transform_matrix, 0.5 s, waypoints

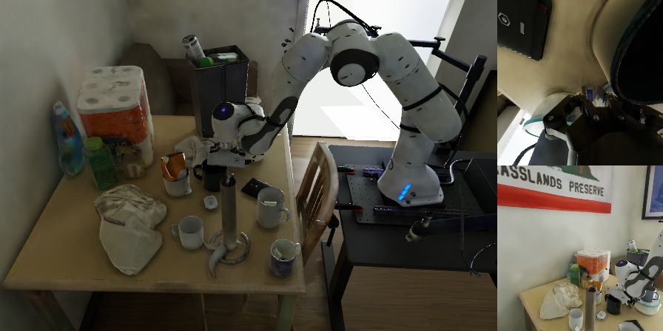R 621 -143 23, -2 -36 -93, 100 -6 0, 37. Camera 529 982 1000, 1 -75 -66, -100 -3 2
matrix: 0.058 0.998 -0.019 0.621 0.931 -0.061 -0.361 -0.143 -0.361 0.004 -0.932 0.023; gripper: 0.037

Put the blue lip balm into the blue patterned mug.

matrix: 0.064 0.998 0.003 0.622 0.933 -0.059 -0.356 -0.144 -0.355 0.026 -0.935 0.020
